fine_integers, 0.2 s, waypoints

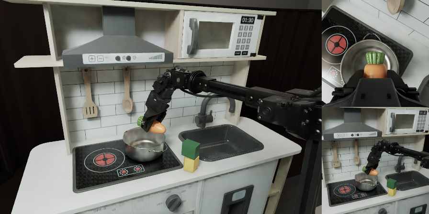R 374 95 96, 36 20 -91, 48 -87 0, 34. Camera -102 289 356, 84 -39 -38, -41 -91 3
37364,9463,9571,-28747,-7425,-6198,3441

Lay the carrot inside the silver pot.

38026,11170,4773,-28718,-7526,-6176,1964
